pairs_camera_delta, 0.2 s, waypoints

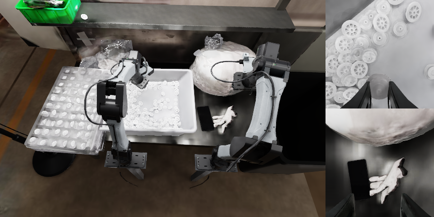R 331 -103 735, 1 4 100, 100 4 -1, 46. L -115 -135 992, 19 25 95, 79 53 -30, 20. Camera 901, 0 -48 -88

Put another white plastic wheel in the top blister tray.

R: position x=+0 y=+0 z=+0 rotation rx=+0.0 ry=-0.1 rz=+0.0 | L: position x=-26 y=-24 z=-25 rotation rx=+3.2 ry=-0.4 rz=-3.5 grip=-4
